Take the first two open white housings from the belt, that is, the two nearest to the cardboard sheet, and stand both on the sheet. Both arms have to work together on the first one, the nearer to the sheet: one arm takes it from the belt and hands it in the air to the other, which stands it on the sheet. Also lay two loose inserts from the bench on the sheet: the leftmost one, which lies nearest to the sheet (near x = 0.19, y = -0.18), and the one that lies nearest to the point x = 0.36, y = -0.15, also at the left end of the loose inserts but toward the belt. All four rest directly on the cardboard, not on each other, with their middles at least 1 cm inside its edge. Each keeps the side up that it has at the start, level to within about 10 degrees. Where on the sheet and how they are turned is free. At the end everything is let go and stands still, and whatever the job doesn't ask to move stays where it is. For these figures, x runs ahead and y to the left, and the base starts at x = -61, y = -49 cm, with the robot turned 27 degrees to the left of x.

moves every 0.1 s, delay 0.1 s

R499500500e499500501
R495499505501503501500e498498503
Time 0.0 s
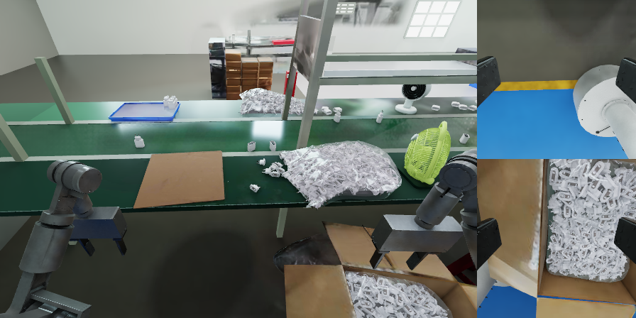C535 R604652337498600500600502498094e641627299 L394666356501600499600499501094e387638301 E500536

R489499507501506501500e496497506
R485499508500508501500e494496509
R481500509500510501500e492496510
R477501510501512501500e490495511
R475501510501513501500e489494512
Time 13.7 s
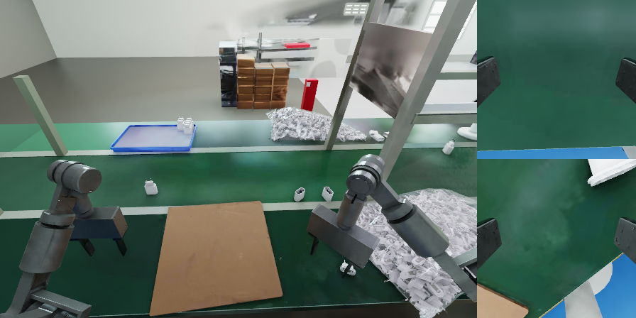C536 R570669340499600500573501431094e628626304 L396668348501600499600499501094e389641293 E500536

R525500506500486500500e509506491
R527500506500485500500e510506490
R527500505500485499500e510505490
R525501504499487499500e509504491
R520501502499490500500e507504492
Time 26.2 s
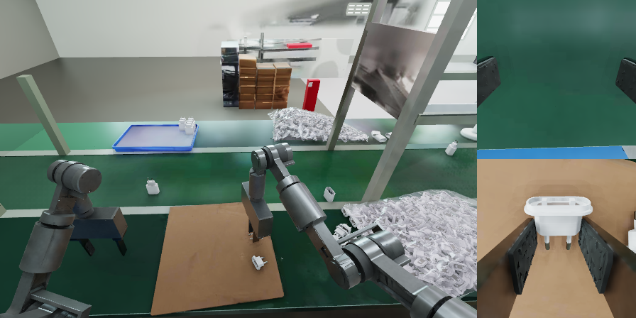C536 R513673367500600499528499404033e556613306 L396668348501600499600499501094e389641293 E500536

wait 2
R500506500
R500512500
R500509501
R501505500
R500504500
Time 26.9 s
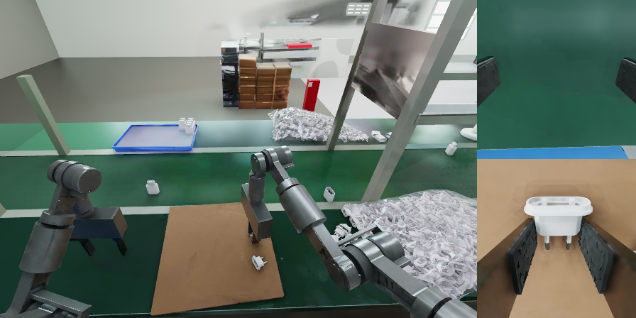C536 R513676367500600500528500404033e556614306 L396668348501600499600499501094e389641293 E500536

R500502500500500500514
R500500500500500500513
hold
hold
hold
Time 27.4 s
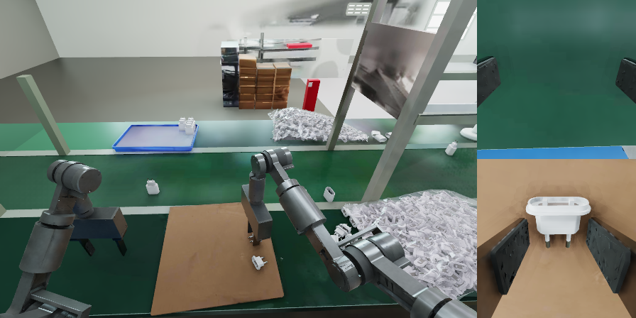C536 R513676367500600500528500404046e556613306 L396668348501600499600499501094e389641293 E500536

hold
R500494500
R500488500
R500486501
R500486500
R500486500
R500486500
R500486500
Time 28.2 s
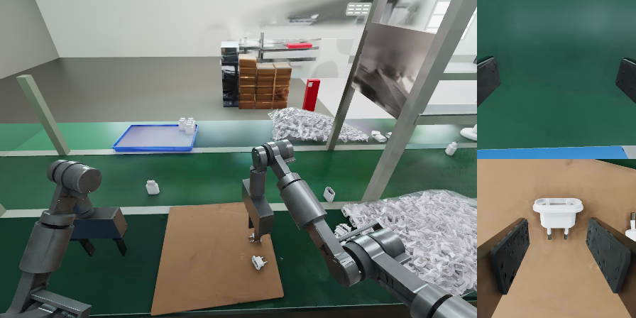C536 R514669368500600500528500404046e556612307 L396668348501600499600499501094e389641293 E500536

R500486500
R499492500
R499498500
hold
hold
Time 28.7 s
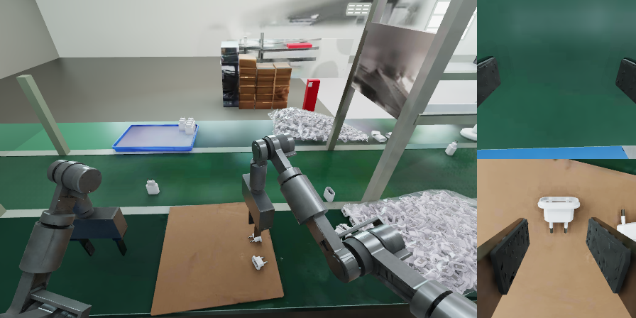C536 R514665368500600501528501404046e556610309 L396668348501600499600499501094e389641294 E500536

hold
B506500500
B510501500
B515501499
B518501499
B518501500
B518501500
B518502500
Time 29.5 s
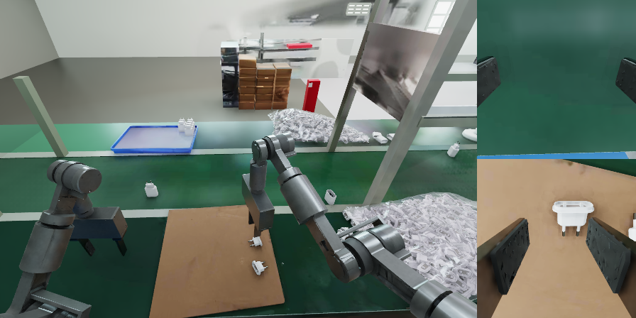C536 R513664373500600501529501404046e556609314 L396667352501600499600499502094e390640297 E500536

B518502500
B518502500
B518502500
B518501500
B518501500
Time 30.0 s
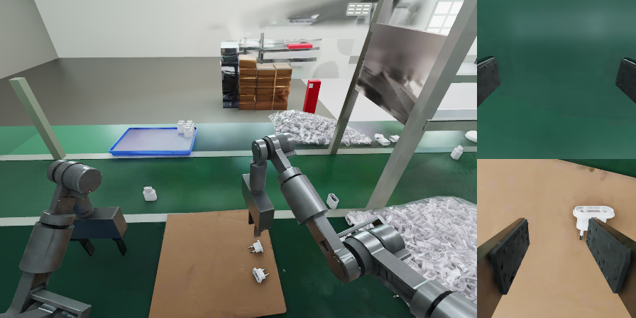C535 R514662376500600501527501404046e556606316 L397665357501600499600499501094e390637302 E500536

B519501500
B519502500
B519502500
B518502500
B518502500
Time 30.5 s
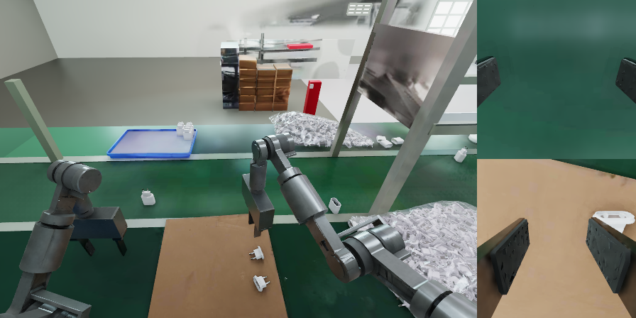C535 R515661377500600501529501404046e558605317 L398664355501600499600499502094e392636301 E500536

B518502500
B518502500
B518501500
B518501500
B518501500
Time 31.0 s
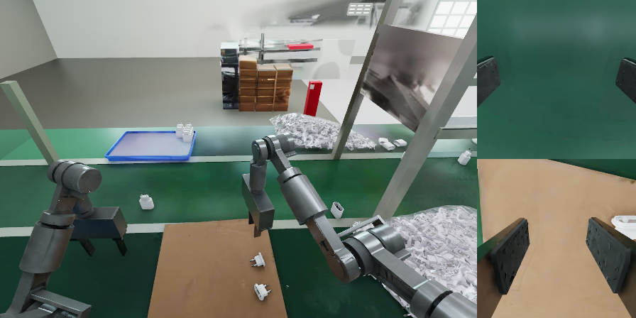C536 R514664375500600501527501404046e556609314 L397667356501600499600499500094e389639301 E500536

B518502500
B518502500
B518502500
B518502500
B518501500
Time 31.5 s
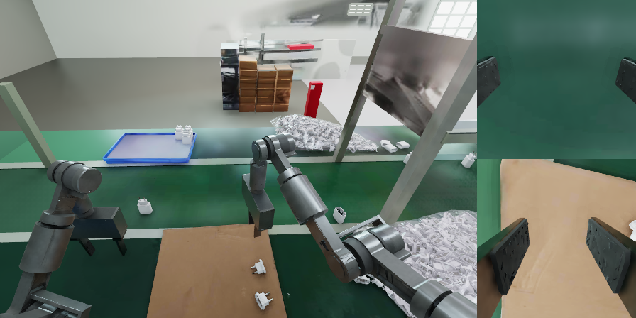C535 R513663376500600501528501404046e556608316 L396666356501600499600499501094e389638301 E500536

B514501500
B509501500
hold
hold
hold
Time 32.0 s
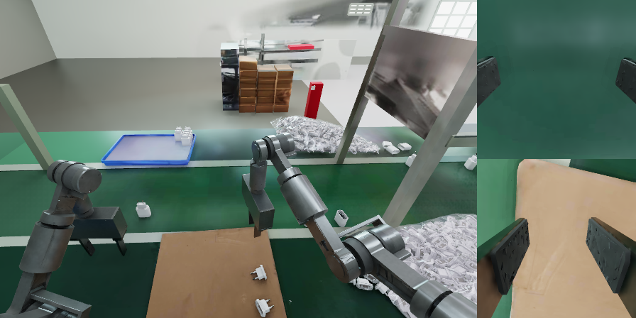C535 R513662378500600501527501404046e556607318 L395665359501600499600499500094e388638304 E500536

hold
R504500502500499500500e502500501
R515501508500496500500e508501504
R529501515500493500500e516502507
R542502520500492500500e523502510
R551502522500490500500e529503511
R558502523500489500500e532503511
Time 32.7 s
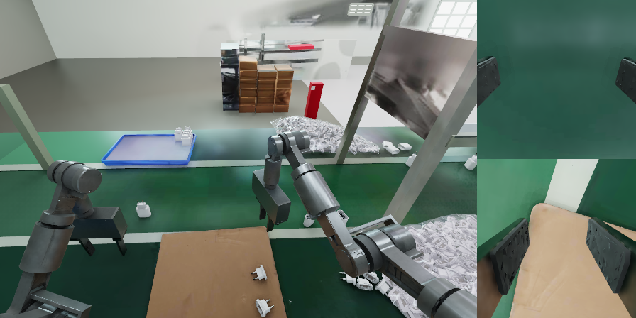C536 R531661379499600501542501409046e566607315 L397664351501600499600499501094e390637297 E500536

R562501522500489500500e534502510
R562500519500489500500e534501509
R558500516500490500500e531501507
R551500512500492499500e527500506
R538499508500493499500e521500504
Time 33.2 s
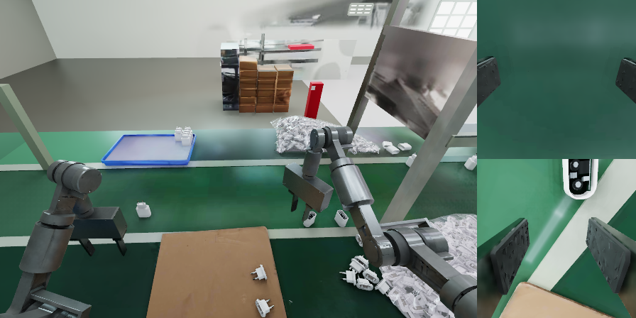C536 R561662389500600501560500420046e581608319 L397664351501600499600499501094e390637297 E500536

R523499505500496500500e513500502
R509500502e505500501
R502500500
hold
hold
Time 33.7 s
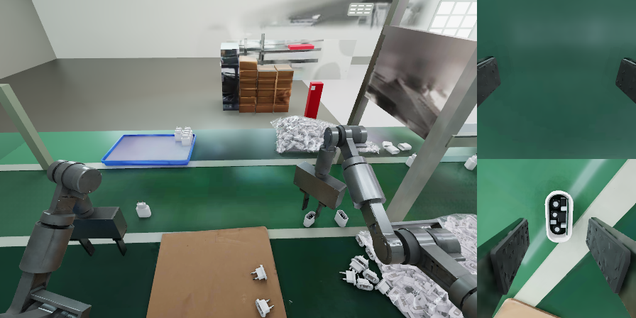C536 R567661390500600501562500422046e586608320 L397664351501600499600499501094e390637297 E500536

hold
R503505502500499500494
R505510503500499500494
R505508502
R502509501
R500513500
R500514499
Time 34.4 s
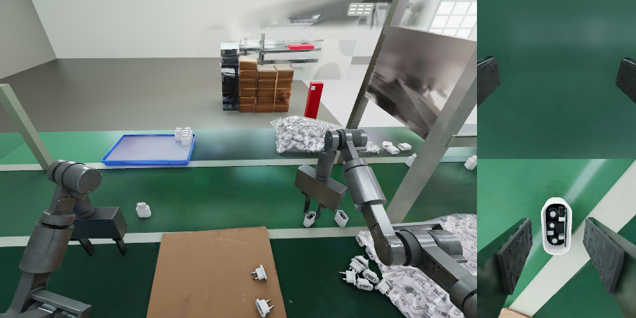C536 R569667390500600500563500422041e587609319 L397664351501600499600499501094e390637297 E500536

R500509500
R501505500
R500504500e494501498
R500502500500499500478e493500498
R499500500500500500478 Le495499500
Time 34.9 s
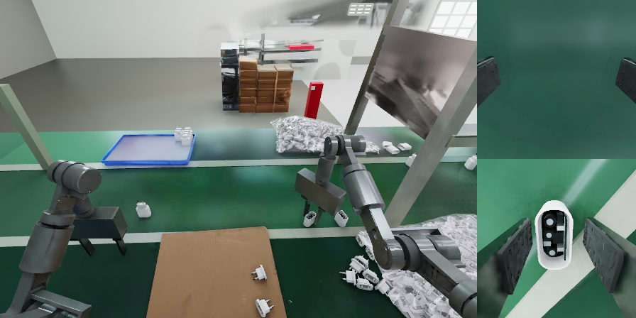C536 R569670390500600500563500423026e586611318 L397664351501600499600499501094e390637297 E500536

R500500500500500500493 Le495499500
R500500500500500500494
R500500500500500500493
R500496500 L503494500
R500492500500500500504 L505489500
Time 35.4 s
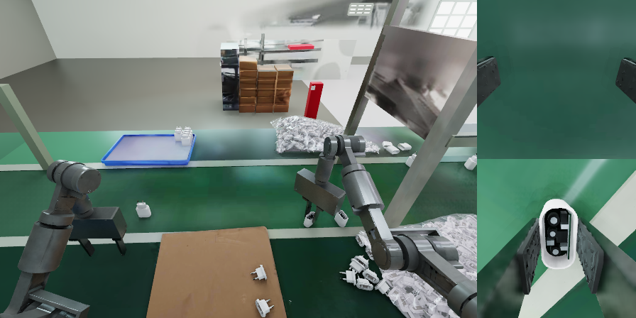C536 R569670390500600500563500423026e585611318 L397664351501600498600499501094e389636297 E500536

R501491500 L506487500
R500491500500500500490 L506487500
R500492500 L506487501
R500492500500500500504 L506488501
R500491500 L506488500
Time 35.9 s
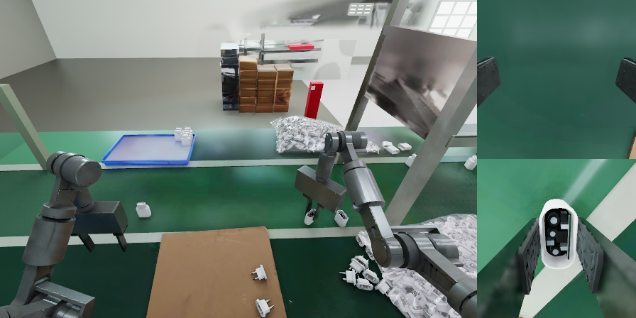C536 R569665390500600500563500422026e585609319 L400656351501600498600499501094e392633301 E500536

R500491500 L506487500
R500491500 L506487500e498492508
R500491500 L506487500e496492508
R500491500e493496500 L505487500
R500492500e492496500 L505488500
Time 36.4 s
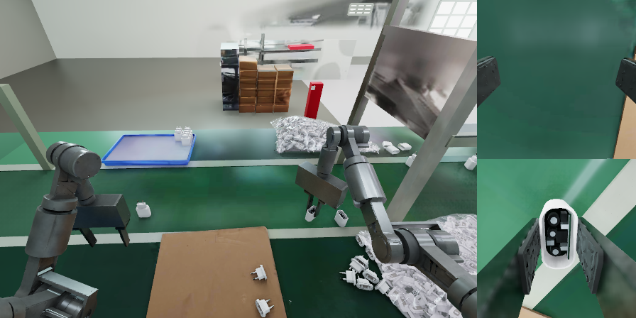C536 R569660391500600500563500422026e585607320 L403650351501600498600499501094e393630305 E500536

R499496500 L503493500
L501498501
hold
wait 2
L502500501500501500500e499500500
L507502504500505498500e499500500
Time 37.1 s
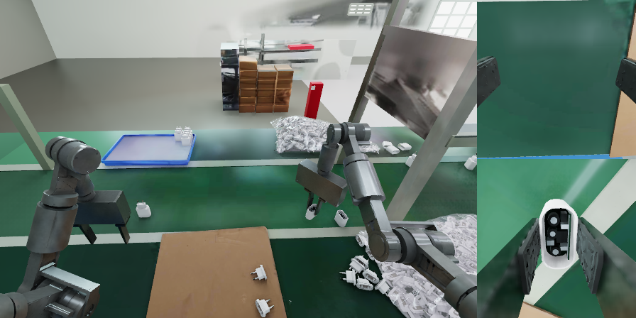C536 R569659391500600500563500422026e583607320 L405648351502600498600498499094e394629306 E500536

L513505508501510497500e499500500
L520507510502515495500e499500500
L528509512502519493500e499500500
L535511514502522492500e498499501
L541513513502525491500e498499501
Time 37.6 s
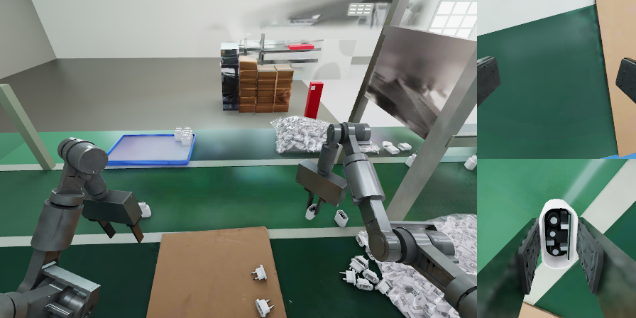C536 R569659391500600500563500422026e583607320 L417652357512599500595488470094e394628307 E500536

L547513511503528488500e498499501
L552513507503529486500e497500500
L556513504504528485500e497499501
L559511501505528483500e497499501
L561509497505528481500e498499501
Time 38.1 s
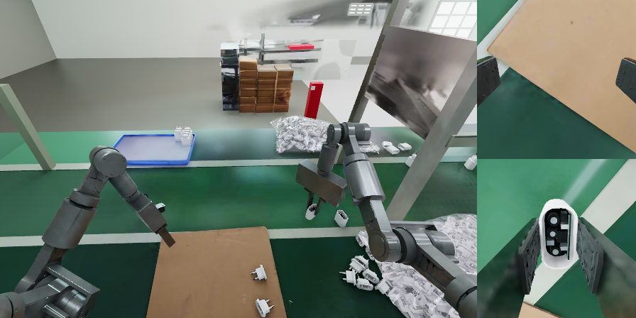C536 R569659391500600500563500422026e583607320 L447659361537593494558472424094e393628307 E500536

L561507494505526480500e498499501
L561504492505523479500e498499501
L558501491506520479500e497499501
L555498492507517478500e497499501
L550496494507514479500e498499501
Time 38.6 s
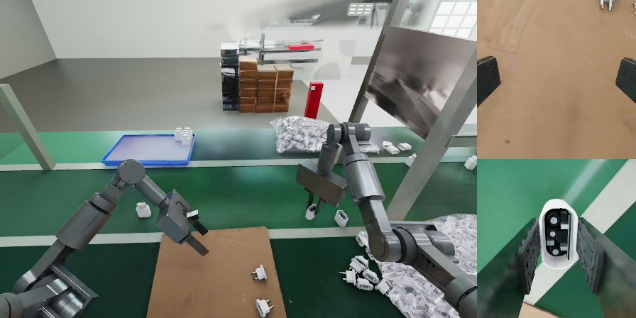C536 R569659391500600500563500422026e583607320 L482660357568571481503471404094e392627308 E500536

L546495497507511479500e499499501
L541495500507507480500e498499501
L535494504507504482500e497499501
L530495507507502484500e499499501
L525496510506499486500e499499501
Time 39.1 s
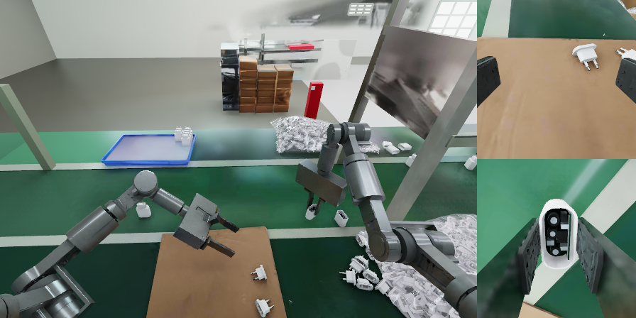C536 R569659391500600500563500422026e583607320 L501657358585548481486486402094e391627308 E500536

L520498511506498489500e498499501
L515500512505497491500e499499501
L511501511504497493500e499500500
L507501510504497495500e499499500
L505501508503498496500e499500500
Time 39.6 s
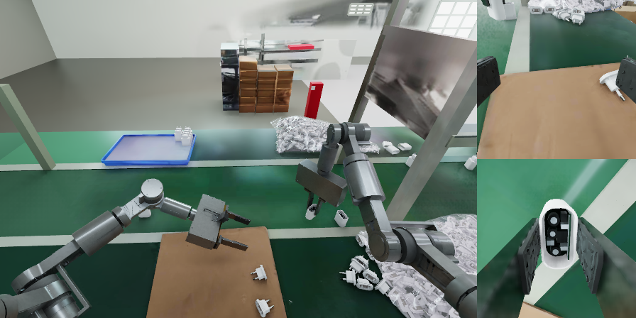C536 R569659391500600500563500422026e583607320 L509657364593535489489499401094e390627308 E500536

L503501504e500499500
Le499500500
hold
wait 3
R482498495500494500500e491501498
R439492481500477500500e470501493
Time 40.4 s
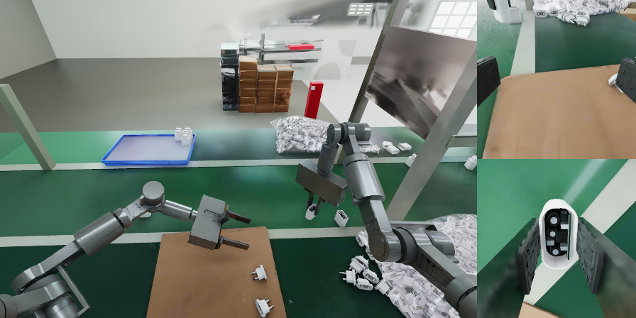C536 R563658389500600500570500429026e576607317 L510658365594534490489499401094e390627309 E500536

R396486461500460500500e449501485
R379483444500453500500e439500479
R393483440500456500500e445499478
R431488456500471500500e464498484
R473496482500489500500e485499493
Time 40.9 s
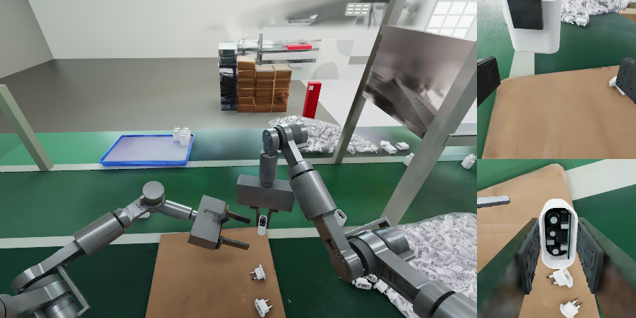C536 R514651365500600501599500489026e558607312 L508658365594534491490499400094e390627308 E500536

R496500497
hold
hold
hold
L504496500500499500469
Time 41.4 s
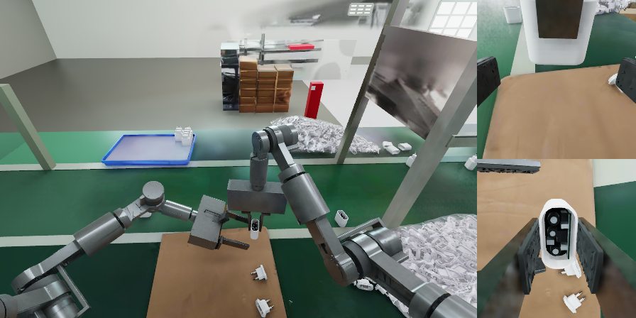C536 R514651365500600500599500490026e555607310 L509658365594534490490499401094e391627308 E500536

L509492500500500500469
L511492499500500500488
L511492499
L511492499
L509493499
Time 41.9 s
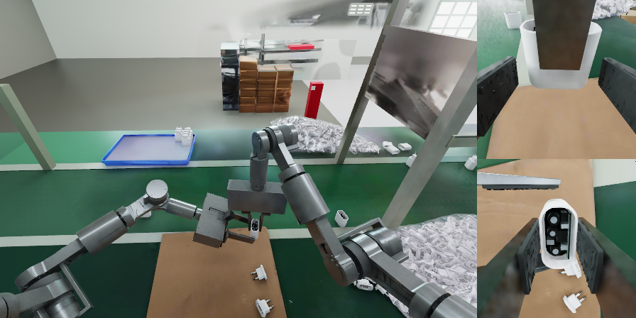C536 R514651365500600500599500490026e555607310 L515654365594534491491499400064e392626310 E500536

L505495500
L503498500
L501499500500501500478
L500499500500500500478
L500499500500500500493
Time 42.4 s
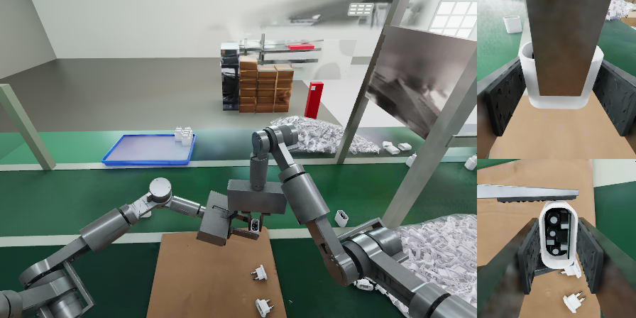C536 R514651365500600501599500490026e555607310 L516653365594534491490500400048e393625310 E500536

L500501500500500500494
L501501500500500500495
L500500500500500500495
L500499500500500500504
hold
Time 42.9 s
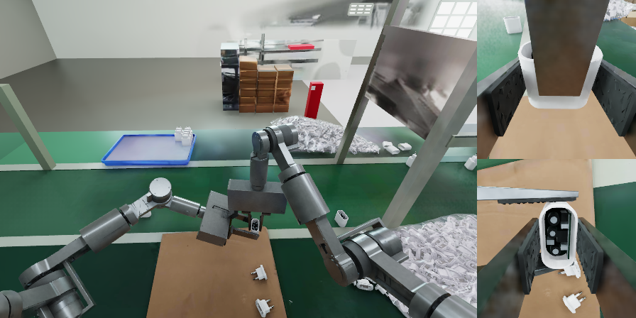C536 R514651365500600501599500490026e555607310 L516653365594534491490500400048e394625310 E500536

hold
hold
R500499500500500500514
R500500500500500500513
hold
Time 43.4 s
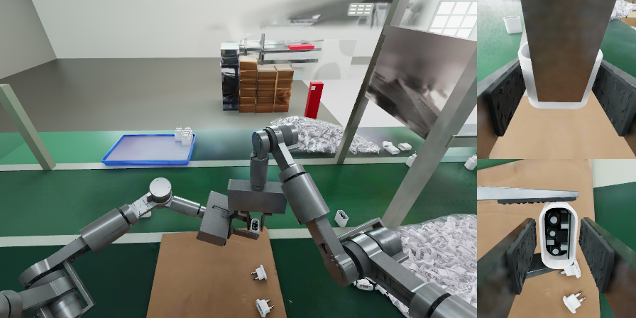C536 R514651365500600501599500490039e555606310 L516653365594534491490500400048e394625310 E500536

hold
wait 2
R500494500
R499488500
R500486500
R500485500
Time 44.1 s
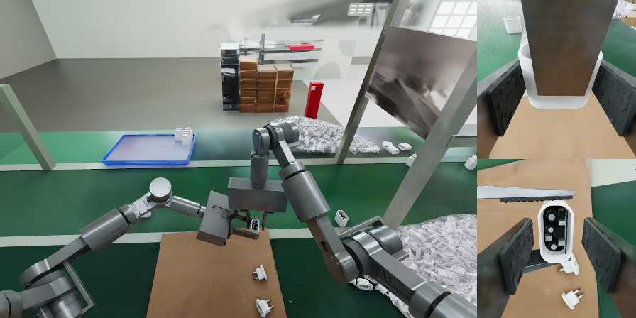C536 R514648365500600500599500490039e555605311 L516653365594534491490500400048e394625310 E500536

R500486500
R500490501
R500496500
hold
hold
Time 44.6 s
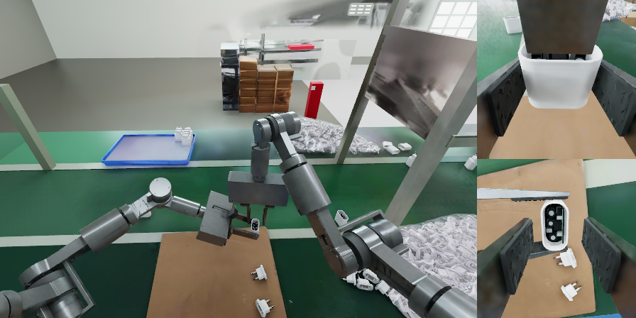C536 R515643365500600500599500490039e555602312 L516653365594534491490500400048e390625309 E500536

hold
L485508496e485503495
L453524485e453507485
L431534474e431507476
L441529477e442503478
L475513489e475500490
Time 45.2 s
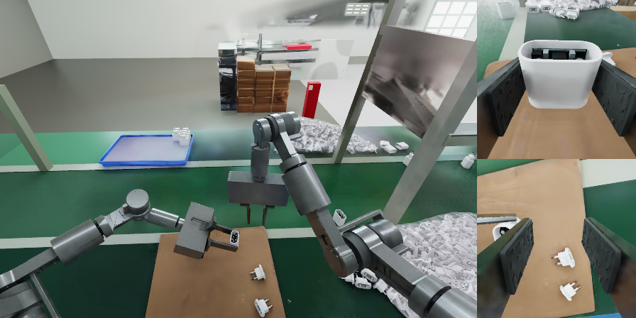C536 R514643365500600500599500490039e555602312 L494664356594534491490499400048e375627304 E500536

L495503497
hold
hold
hold
L501506501
L501512501
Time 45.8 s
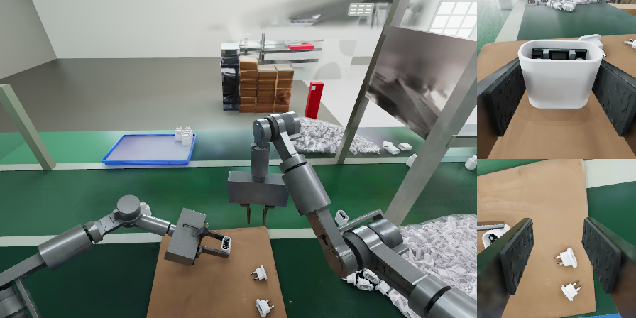C536 R514643365500600500599500490039e555602312 L493666356594534491490500400048e371628302 E500536

L501510500
L500506499
L500503500
L500502500500500500517
L500501500500500500517
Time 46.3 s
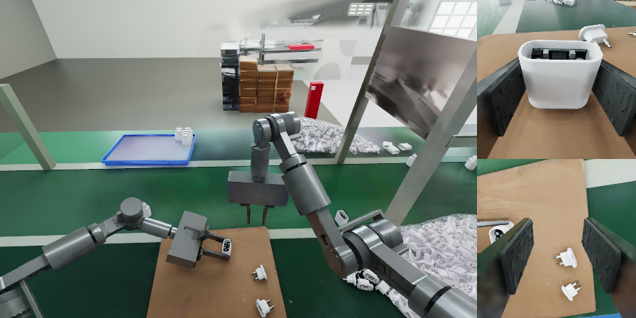C536 R514643365500600500599500490039e555602312 L493668356594534491490500400062e372628302 E500536

L500500500500500500506
hold
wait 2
L496495501
L492491501
L491490501
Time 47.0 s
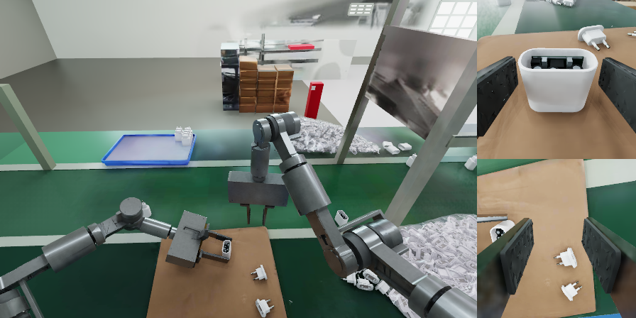C536 R514643365500600500599500490039e555602312 L492667356594534490490500401065e371628302 E500536

L491489501
L491489501
L491489501
L491489501
L492491501
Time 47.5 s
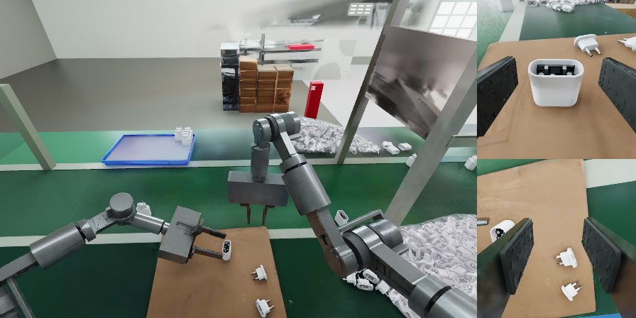C536 R514643365500600500599500490039e555602312 L487661356594534490490500401065e366626302 E500536

L496495501
L499498500
hold
hold
hold
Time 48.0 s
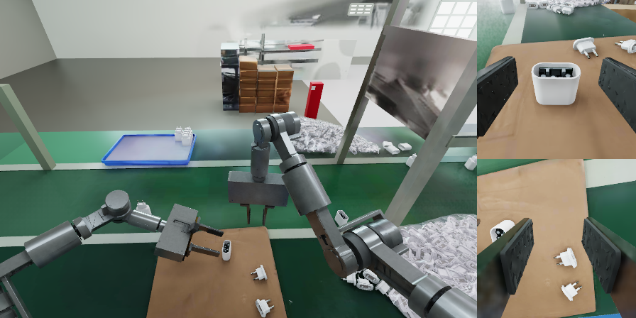C536 R515643365500600500599500488039e558603313 L486660356594534490490500401065e365625302 E500536

R509502507500505500500e504500502
R533508525501518500500e515504506
R566515544503533500500e529509509
R598522552504545499500e541513511
R622528548503551497500e549514510
R633529537503551495500e551513508
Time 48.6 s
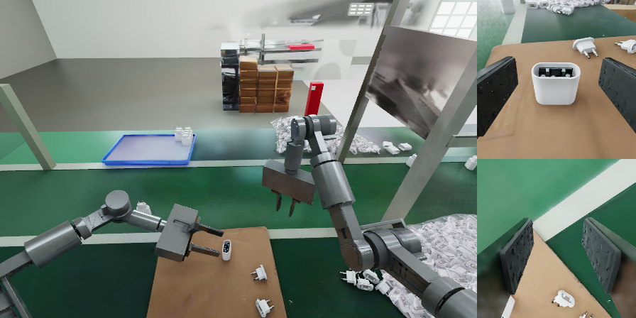C536 R561653387505600505564500423039e572607316 L486660356594534490490500401065e365625302 E500536

R628526522503546494500e547512504
R605521509502536495500e538510501
R565513501501522497500e524506500
R525505499501508498500e509503499
R505501500
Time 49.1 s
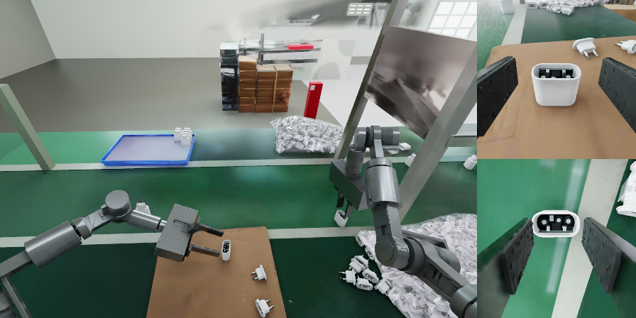C536 R600661391513599503523500403039e588611318 L487660356594534490489500401065e365625302 E500536

hold
hold
hold
R499502502500500500523
R498505503500500500523
